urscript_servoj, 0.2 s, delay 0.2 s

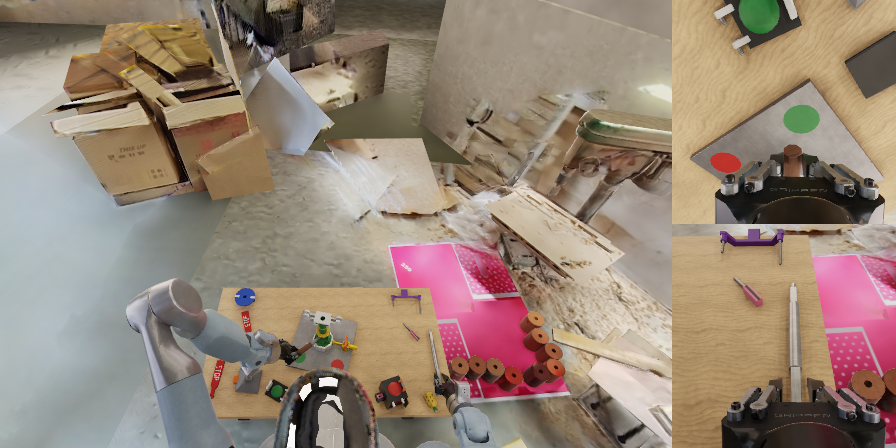R joints -95 55 43 105 37 -26 0, 372 -423 364, 71 -1 -71, -2 -100 0, 27. L joints 126 65 -45 -111 73 8 8, 430 104 437, 31 -40 -86, 79 61 0, 20. Camera -59 1 1676, 68 -3 -74, -1 -100 2
servoj([-1.6664, 0.9636, 0.7462, 1.8371, 0.6433, -0.4610, 0.0013]) # right
rq_move(188) # right
servoj([2.1941, 1.1298, -0.7916, -1.9341, 1.2707, 0.1450, 0.1365]) # left
rq_move(206) # left

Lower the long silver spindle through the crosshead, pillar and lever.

servoj([-1.6622, 0.9244, 0.7126, 1.8282, 0.6851, -0.4377, 0.0416]) # right
rq_move(255) # right
rq_move(248) # left
